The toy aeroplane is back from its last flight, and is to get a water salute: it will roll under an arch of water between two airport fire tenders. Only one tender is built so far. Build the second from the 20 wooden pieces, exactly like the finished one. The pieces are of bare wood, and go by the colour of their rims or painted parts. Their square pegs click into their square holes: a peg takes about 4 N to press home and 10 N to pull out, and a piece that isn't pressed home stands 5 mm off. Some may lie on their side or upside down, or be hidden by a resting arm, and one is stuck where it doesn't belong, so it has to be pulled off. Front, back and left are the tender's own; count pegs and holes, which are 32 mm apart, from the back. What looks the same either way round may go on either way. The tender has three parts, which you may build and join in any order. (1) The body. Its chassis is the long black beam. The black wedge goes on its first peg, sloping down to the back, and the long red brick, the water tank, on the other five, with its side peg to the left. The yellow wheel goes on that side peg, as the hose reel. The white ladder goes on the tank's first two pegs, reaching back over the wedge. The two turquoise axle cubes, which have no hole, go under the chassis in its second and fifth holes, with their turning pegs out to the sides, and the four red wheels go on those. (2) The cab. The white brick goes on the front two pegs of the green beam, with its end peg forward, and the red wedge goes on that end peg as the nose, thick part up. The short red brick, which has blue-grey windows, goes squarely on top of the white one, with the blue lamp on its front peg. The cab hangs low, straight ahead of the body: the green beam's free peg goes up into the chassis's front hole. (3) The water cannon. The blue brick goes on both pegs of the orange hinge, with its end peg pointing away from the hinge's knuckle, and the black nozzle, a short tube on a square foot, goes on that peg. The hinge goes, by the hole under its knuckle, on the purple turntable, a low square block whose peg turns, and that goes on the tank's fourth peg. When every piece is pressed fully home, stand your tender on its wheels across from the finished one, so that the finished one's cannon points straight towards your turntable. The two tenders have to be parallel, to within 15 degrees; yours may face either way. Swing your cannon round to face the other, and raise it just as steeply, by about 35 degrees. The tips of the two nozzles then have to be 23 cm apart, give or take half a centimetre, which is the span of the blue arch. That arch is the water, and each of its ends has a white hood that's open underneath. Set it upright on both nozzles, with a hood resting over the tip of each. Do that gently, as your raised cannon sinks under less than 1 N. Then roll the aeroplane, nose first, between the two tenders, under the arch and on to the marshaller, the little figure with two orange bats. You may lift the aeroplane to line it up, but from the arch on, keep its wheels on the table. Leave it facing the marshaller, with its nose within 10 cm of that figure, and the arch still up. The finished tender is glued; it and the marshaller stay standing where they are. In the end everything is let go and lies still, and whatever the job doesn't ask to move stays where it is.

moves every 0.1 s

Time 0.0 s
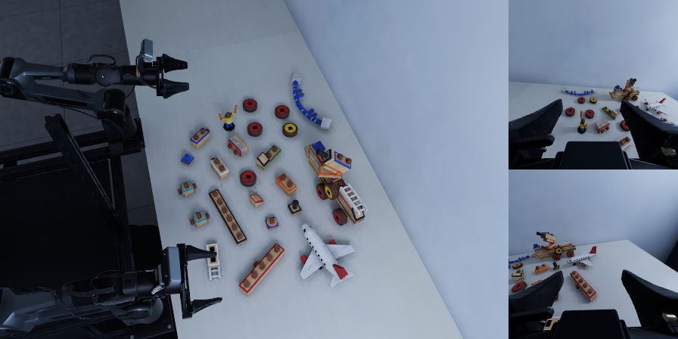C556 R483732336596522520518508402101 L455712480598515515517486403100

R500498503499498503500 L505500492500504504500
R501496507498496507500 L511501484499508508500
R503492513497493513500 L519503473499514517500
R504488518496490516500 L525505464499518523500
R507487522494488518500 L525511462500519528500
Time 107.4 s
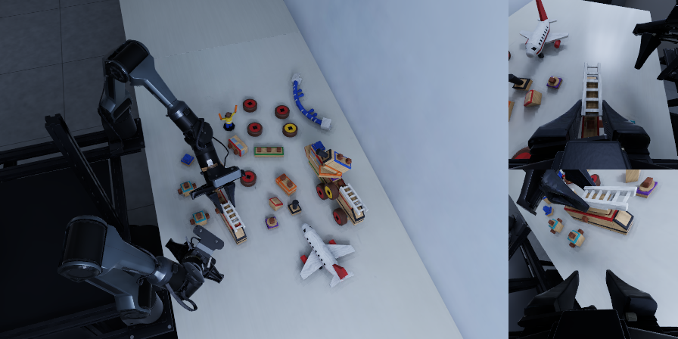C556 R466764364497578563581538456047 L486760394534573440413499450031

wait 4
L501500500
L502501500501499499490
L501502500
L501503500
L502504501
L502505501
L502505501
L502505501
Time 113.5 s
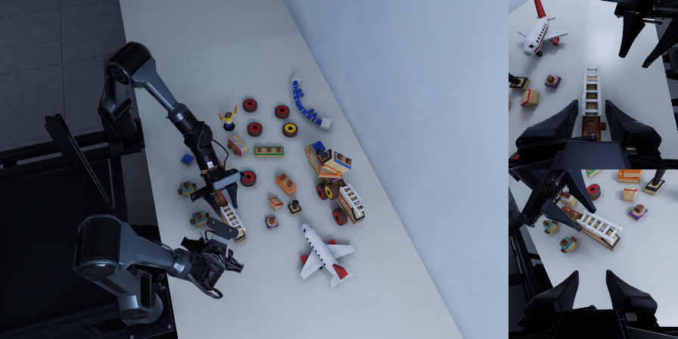C556 R479761366497581558592525470047 L486763394534573440413500450048

R565484524492476482500 L499505502
R562486530492477483500 L498501507
R560489533492478485500 L496497511501499501500
R553496534491478488500 L495488518501498501500
R548501535489478490500 L493483524501497501500
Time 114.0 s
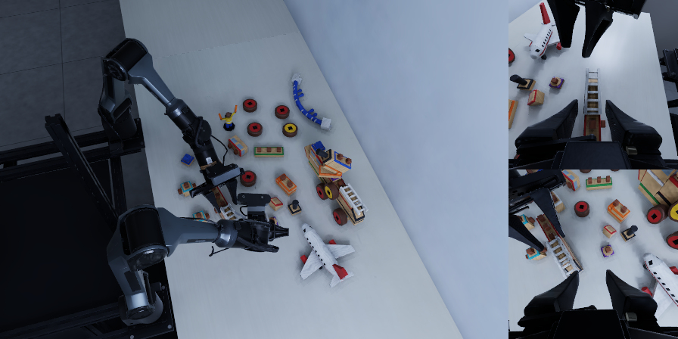C556 R506756379500587549600501499047 L485758396536572440414500449048

R538513532485477494500 L511473530499492496500
R530523529481477496500 L529465532497488491500
R518532521482480498500 L544457538495484487500
R510536516484483499500 L552452543494480485500
R503528509490489499500 L554447548494478484500
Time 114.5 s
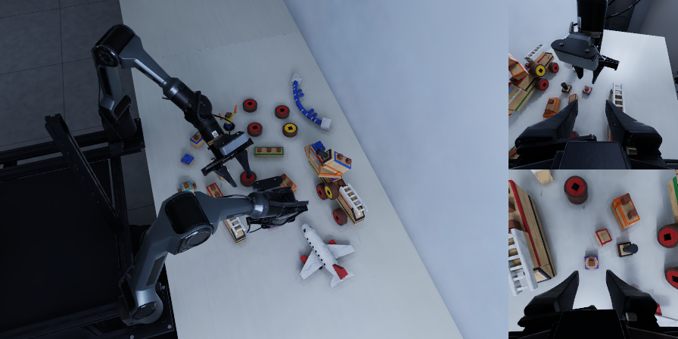C556 R517766389494596528596498527047 L499740409556560443425508434048

R500519506494494500500 L552445552495478484500
R500508504498497500500 L544445555495478485500
R502503503 L539446558496478486500
R502501503 L530453553497481488500
R503500503 L523460549497483490500
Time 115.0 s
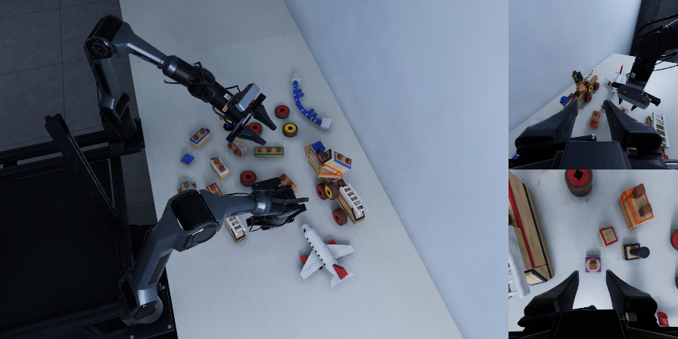C556 R517769390492596525595500530047 L515717430581541459449516416048

R502500503 L515472538499487493500
R502500503 L510480529499490495500
R502501502 L506491518500494498500
R501501502 L504498510500497500500
L502502506
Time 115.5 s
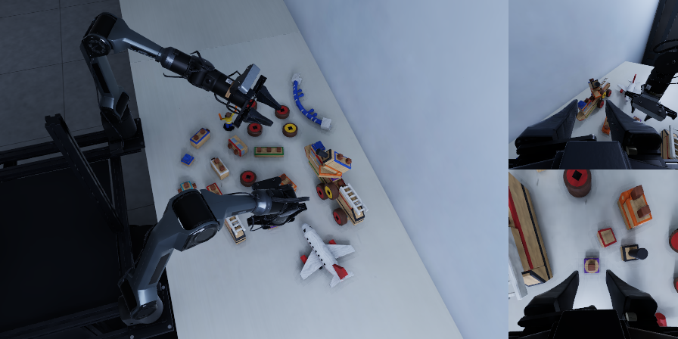C556 R517769390492596525595500530047 L518709438587535466458517411048

L502503505
L501503504
L501503504
L501503503
L501502503
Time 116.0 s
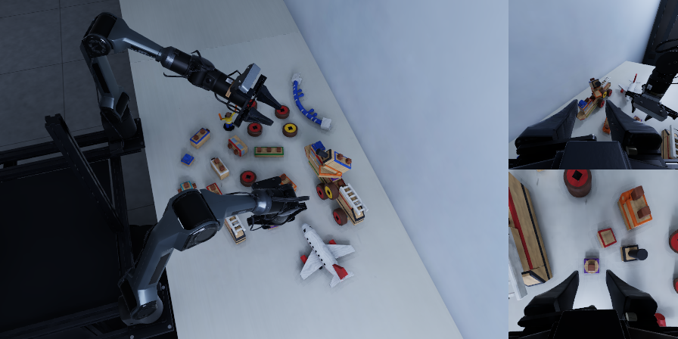C556 R517769390493597525595499531047 L518709439587536466458517411048

L501502502
hold
hold
hold
R499508501
R498516503
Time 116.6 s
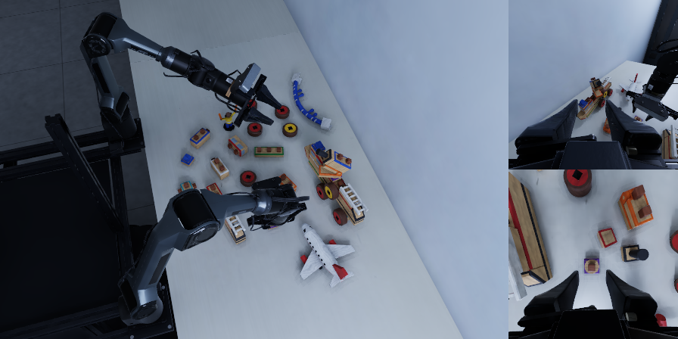C556 R517770391492597525595500531047 L519709439587536467459517411048

R497521504
R496523505
R496518504
R496513504
R497507503
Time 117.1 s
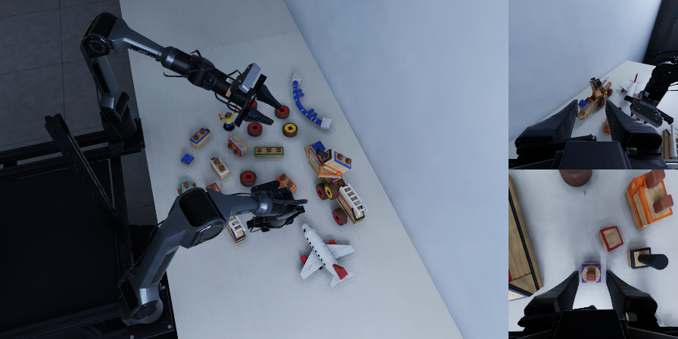C556 R517777392493597524595499531047 L519709439587536467459517411048

R497504501
R497502501
R497502500
R497502500500501501474
R497502500500501501474
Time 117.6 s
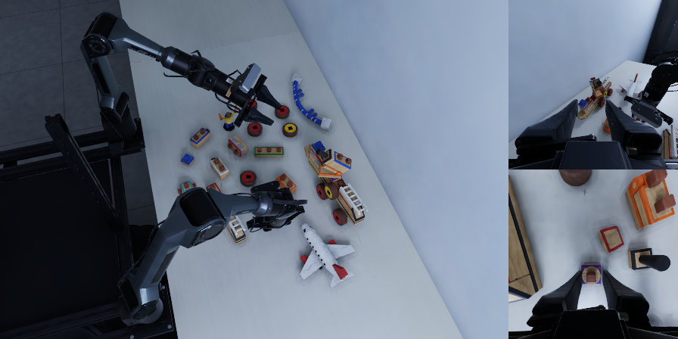C556 R517778392493597524595499531036 L519710439587536467459517411048

R497501500500501501486
R498501500500501501491
R498501500500500501491
R498501500500500501491
R498501500
R498501500
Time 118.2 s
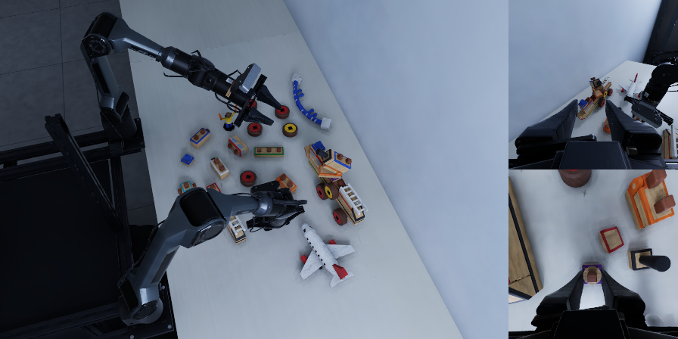C556 R517778392493597524595499531031 L519710439587536467459517411048

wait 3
R500494500
R501487501500501499490
R500469498502501498490
R497450496503501498490
R487430497507501496490
R478420499509501494490
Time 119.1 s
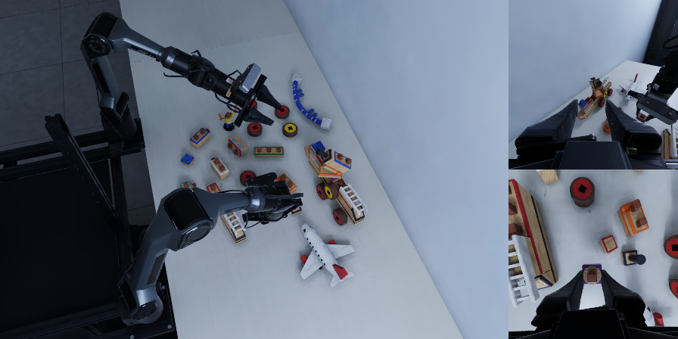C556 R513763392495596529595496530031 L519710439587536467459517411048

R462424507511500494490
R450431515511499495490
R438460528506495499490
R433485536502491502490
R438517535493487504490
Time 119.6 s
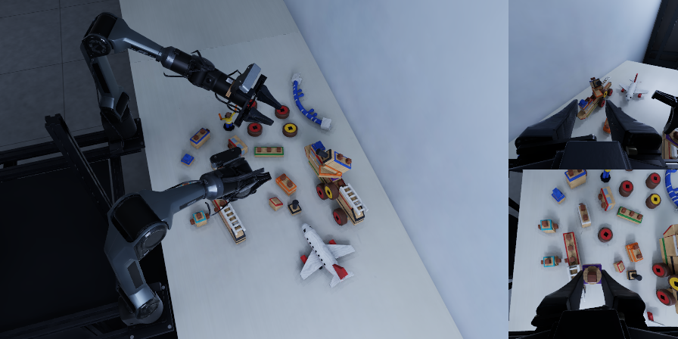C556 R490746402494593536593492536031 L519710439587536467459517411048

R447537530487485504490
R467540520488488501490
R483537512491492499490
R498522507497496497490
R503512505500499497490
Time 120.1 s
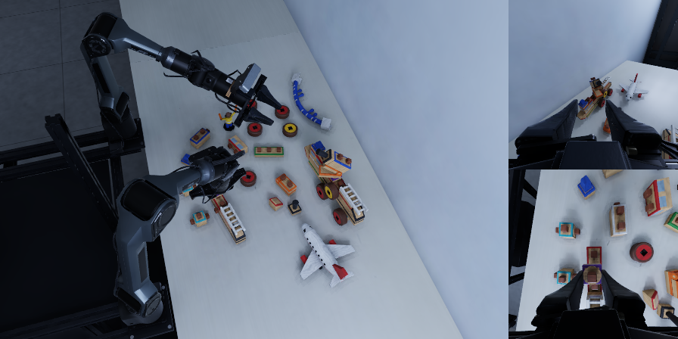C556 R476761408485597522587502550031 L519710439587536467459517411048

R506504503
R506500502
R506498502
R506497502
R506497502
R506497502
R505497502
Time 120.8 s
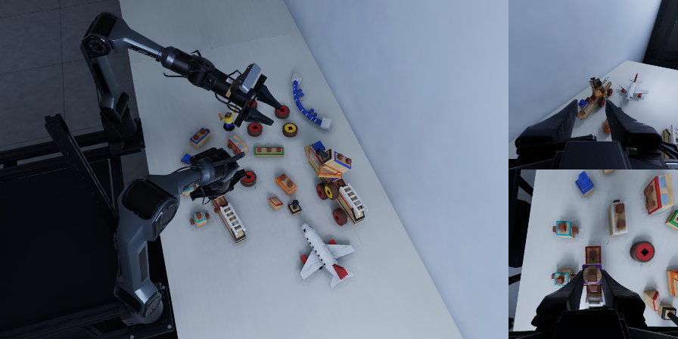C556 R476762408486597522587502549031 L519710439587536467459517411048

R504497502
R504497502
R503497502
R501498501
hold
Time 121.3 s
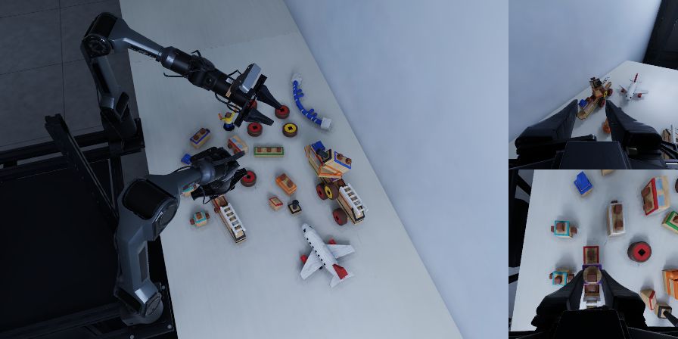C556 R477762409487597522587500550031 L519710439587536467459517411048

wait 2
R500501500
R501503499502501499490
R501504499
R500505498
R499504498
R498505498
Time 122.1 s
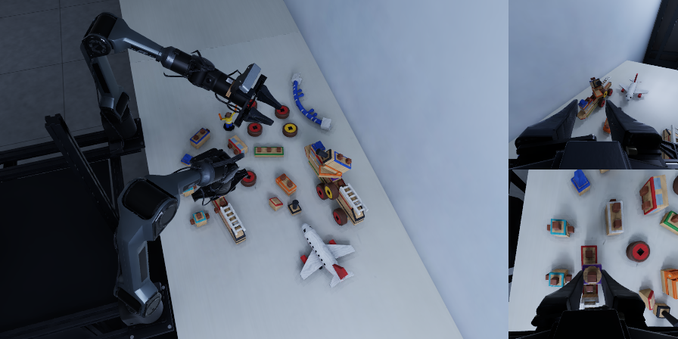C556 R478763409489597524587497550031 L519710439587536467459517411048

R498504498
R498503498
R498502498
R497502498
R498502498
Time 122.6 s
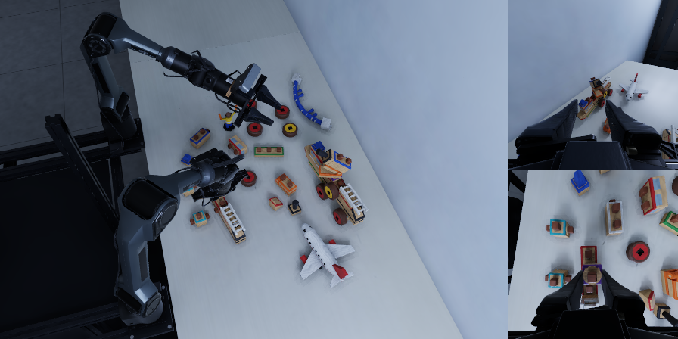C556 R478763409489596524587497550031 L519710439587536467459517411048

R498502498
R498502498
R498502498
R498502498
R499502498
R499502498
R499501499
R499501499
R499502499
hold
R500498499
R499494499
R499494499499500501490
R499493499
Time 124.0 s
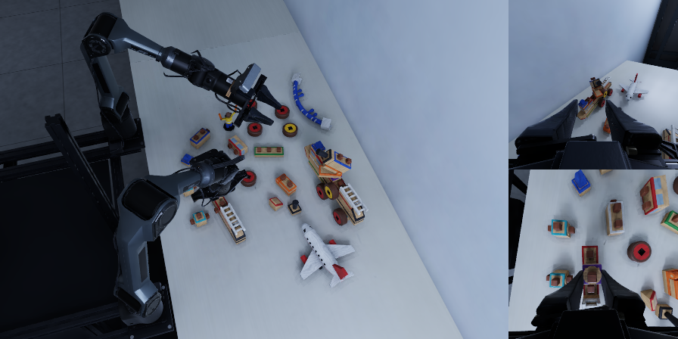C556 R477763409488596524587498549031 L519710439587536467459517411048

R499493500499499501490
R500493502
R502494503
R503495504
R503496504
R503497504
R503498504
R503499504
R503500504
R503501504
R502501503
R502501503
R502501503
R503501503
R503501503
R502501503
R502501503
R502501502
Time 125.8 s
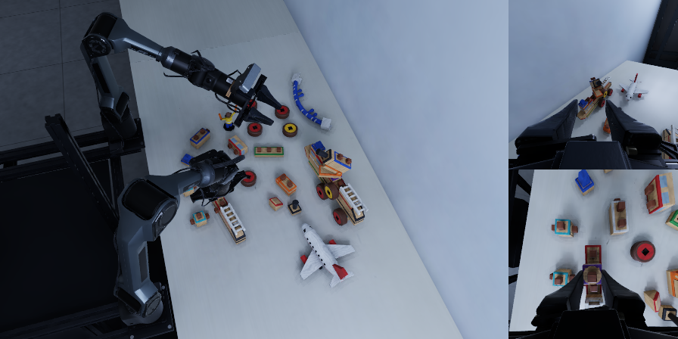C556 R476763408487596523587500550031 L519710439587536467459517411048

R502501502
hold
R500497500
R500495500
R500496500
R500496500
R500496500
R500497501
R501497501
R501497501
R501497501
R500498501
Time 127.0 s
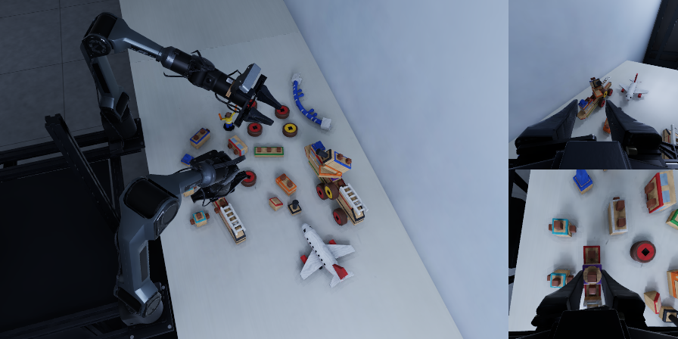C556 R477764408487596523587500550031 L519710439587536467459517411048

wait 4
R501506499499500500490
R502512497
R499516493497500501490
R496520489495499502490
R496521487494499503490
R495522486493499503490
R495521486493500503490
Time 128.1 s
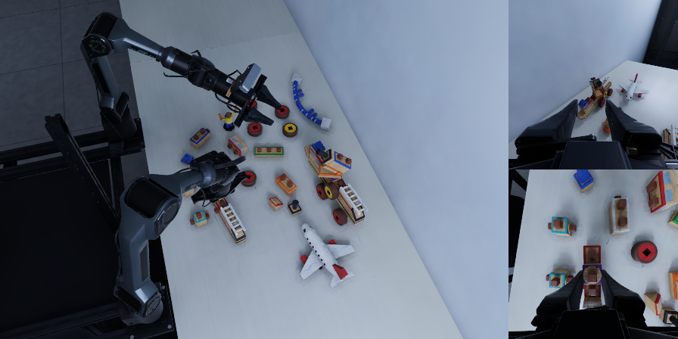C556 R477765408487597522586500551031 L519710439587536467459517411048

R495519487494500503490
R495518487494500503490
R495518487494500503490
R495518487494500503490
R495518487494500503490
R498509494498501501490
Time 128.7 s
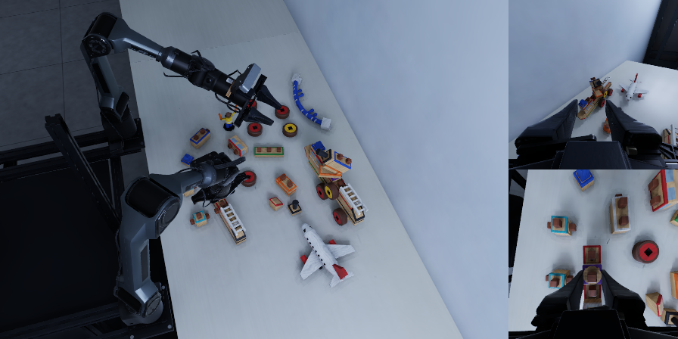C556 R477766408487597522586500551031 L519710439587536467459517411048

R501500499501501500490
R502497501502501500490
R503493504503502499490
R503494503
R503495503
R502495503
R503494503
R503494503
R503495503
R502495502
R502495502
R502495503
R501496503
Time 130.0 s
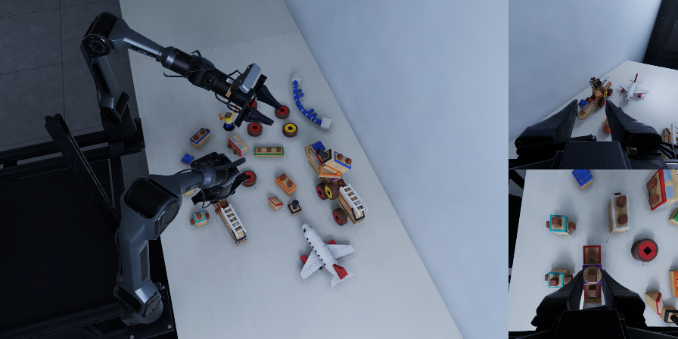C556 R477766407488597523587499550031 L519710439587536467459517411048

R501496503
R500496503
R500497503
R500498502
R501499502
R500499502
R500499502
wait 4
R500501499 L495510497507501501500
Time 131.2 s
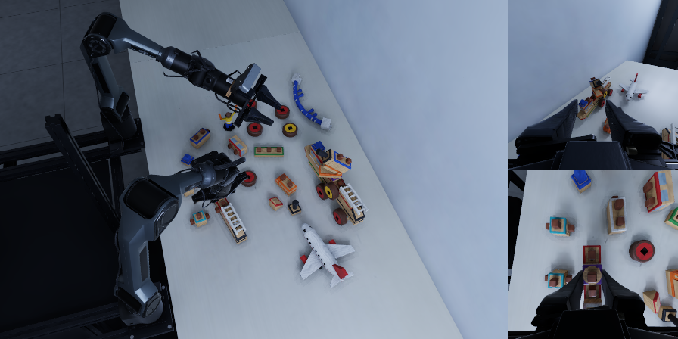C556 R477765408488596524587498550031 L519710440587536467459518411048

R500503497499500501490 L489519494513502503500
R500503497499500501519 L475527500527502503500
R499502497499499501519 L461531505539502503500
R499502497498500501512 L451525518548503501500
R499503497 L447517527551503501500
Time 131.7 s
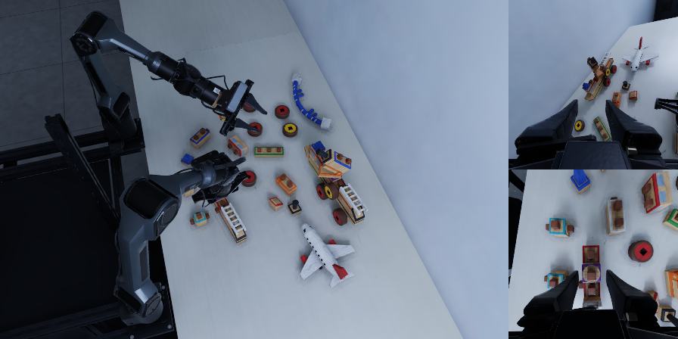C556 R478765408488596524587498549048 L509719440585549481456547424048

R499498495 L444519534551504503500
R499494493 L442525537551504507500
R502483491499500500500 L442536535548505512500
R505474488 L444543533547507516500
R519464485501508497500 L447550527545510520500
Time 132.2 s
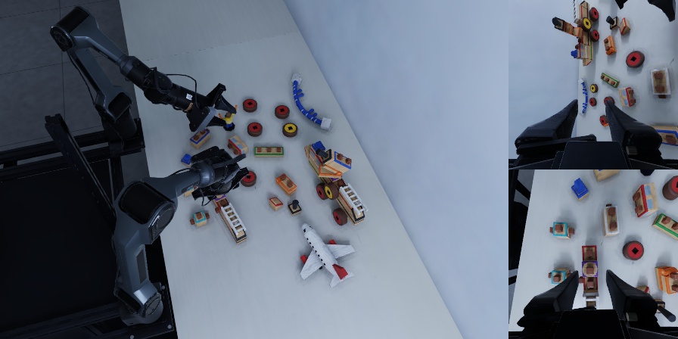C556 R479757408489596527588496548048 L484732453577562515441578482048

R531459482504515494500 L449554522543512524500
R534461481505518492500 L450556517541514526500
R532465481504517493500 L452558514541516529500
R523475484502513495500 L453556514540517530500
R517482486501510497500 L454553514540518530500
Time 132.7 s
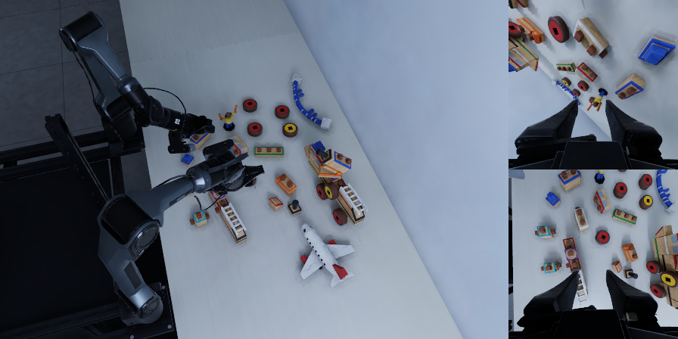C556 R491742403506593536595484527048 L465755457558573537419546536048

R509493489500505499500 L457548515538518529500
R504499492 L461544517537518527500
R501502494 L475533518526513519500
R499503495 L487524520517507512500
R499503496 L495514517509503505500
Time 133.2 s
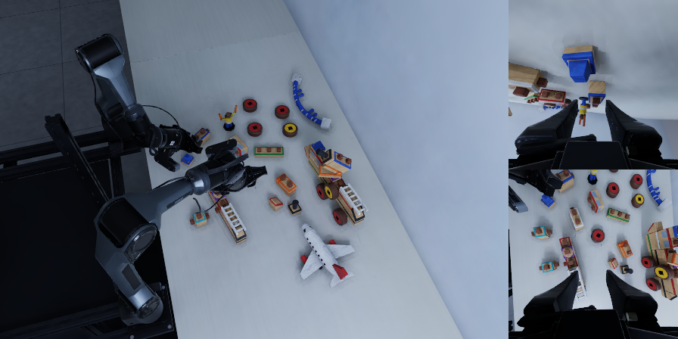C556 R493740402508593537596483524048 L454770462545571554420504560048

R499504496 L499509512505502502500
R499504496 L499505509503501501500
R500503497 L497503507
R500503497 L496502507
R500502498 L496502507
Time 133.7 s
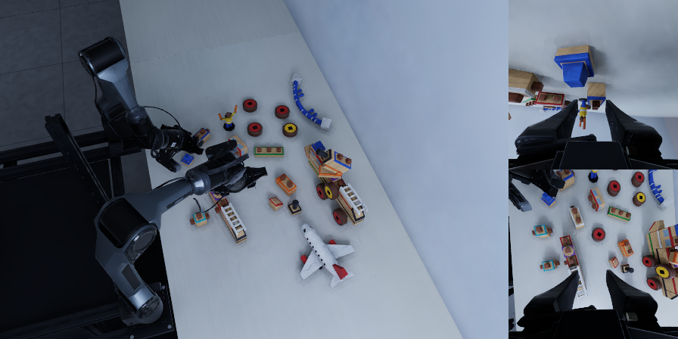C556 R493740401507593536596483524048 L455772463545570555421503561048

R500502499 L496502507
R499502499 L496502507
L497501505
L499500503
hold
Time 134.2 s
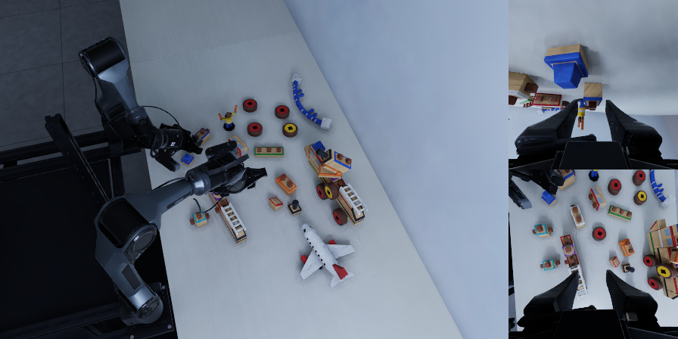C556 R492740400507593535596484524048 L454772464545570556421501562048

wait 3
L503506506
L507511511
L509515513
L510515511
L508512507
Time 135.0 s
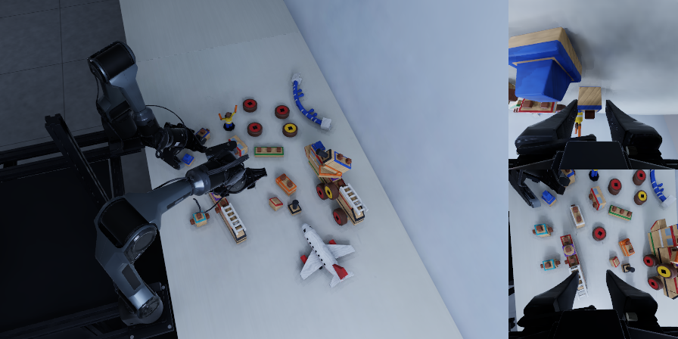C556 R492740400507593535596484524048 L456776469544569557421500561048

L506508504
L504504501
L502502500
hold
hold
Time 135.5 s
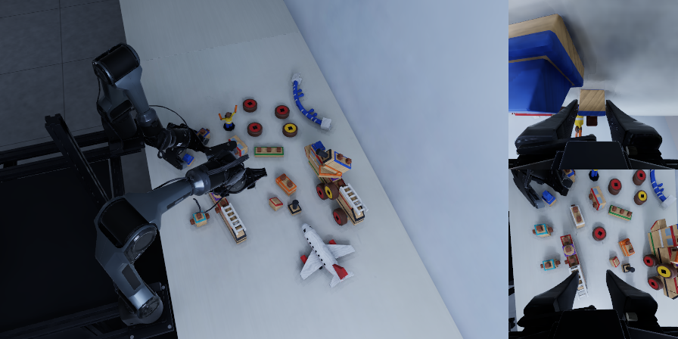C556 R492741400507593535596484524048 L458778470545569556421501562048

L500501499500500500474
L500501499500500500474
L500500499500500500486
L500500499500500500491
L500500499500500500491
L500500499500500500491
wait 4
R509503502499508502500 L500494501
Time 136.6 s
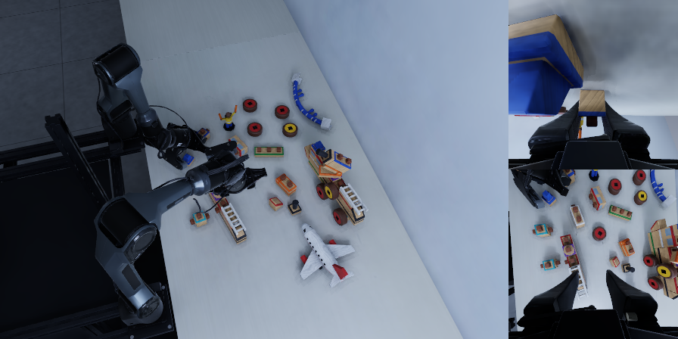C556 R492741400507593535596484524048 L458778470545569556421501562031

R517507503499516504500 L500488501
R532514505498531507500 L497478502495490497490
R544519506498542508500 L494469504490480493490
R553523506498551508500 L489471504483464488490
R556524506499555508500 L485477502478454485490
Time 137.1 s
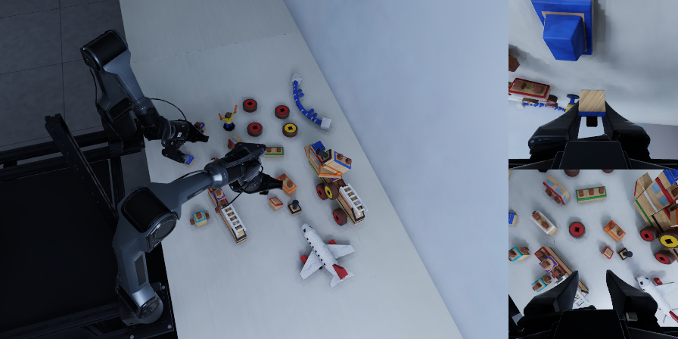C556 R505748403512596526597494476048 L455770471536573557410512541031

R556526504501556506500 L481484497474447485490
R556527502502556505500 L478488493473444486490
R554531500503554503500 L476491486473443488490
R552534500504552502500 L475493481473443490490
R539531500503537500500 L476494474473443492490
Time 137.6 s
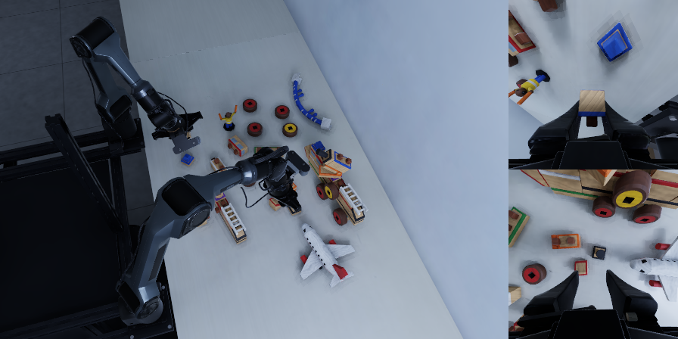C556 R525762404521597513555499416048 L446767467507589546413528460031

R527526501503523499500 L477494469473442494490
R516516502502510498500 L479493463474441497490
R511509504502504498500 L481492459474441499490
R509503503 L484490456475441503490
R507500502 L487489453475441505490
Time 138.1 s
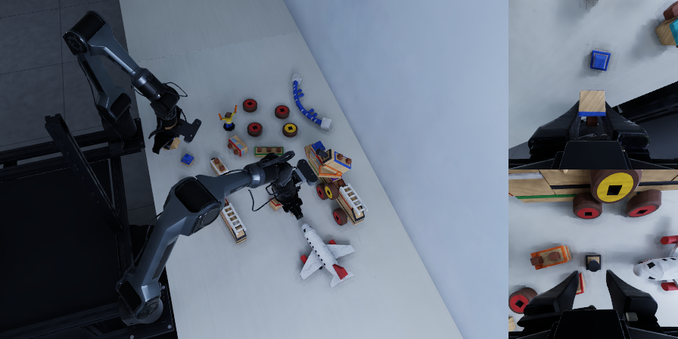C556 R529769404522597511543500410048 L437766457485598514466508406031

R506498501 L491486452476442508490
R506498501 L495484451476442510490
R505498501 L499482453477443513490
R505498501 L502480454477443515490
R505499501 L508477457477444518490
